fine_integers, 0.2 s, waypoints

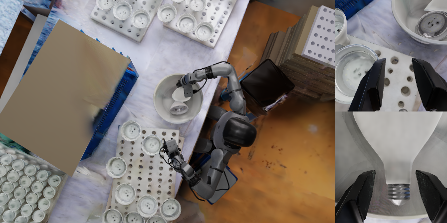R 314 -181 110, 15 9 -99, 82 55 17, 51. L 281 153 223, 50 -55 -67, -79 -61 -9, 33. Camera 297 104 1504, 3 -8 -100, -94 -34 0
31406,-18088,10972,14334,26864,2254,5065,28076,15347,22297,23468,-12136,10937,3319

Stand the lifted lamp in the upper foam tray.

31692,-18036,10211,14331,26850,2257,1102,28064,15300,22270,23454,-12161,10939,3434
